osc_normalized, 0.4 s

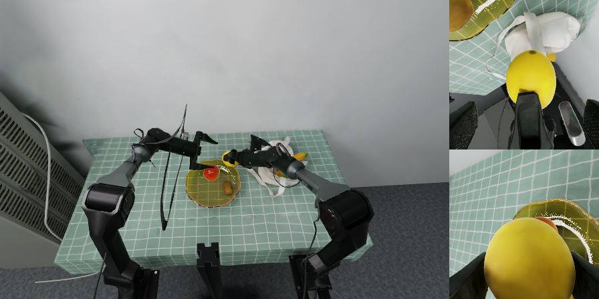R 379 -54 184, 48 60 -65, 12 -77 -62, 60. L 380 24 223, 9 -84 -54, 85 -22 48, 85. Camera -127 5 889, 62 -3 -78, -6 -100 0

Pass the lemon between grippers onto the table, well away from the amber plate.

[0.001, -0.006, 0.000, 0.000, 0.000, 0.000, 0.01, -0.003, 0.001, -0.003, 0.002, 0.000, 0.004, -0.68]
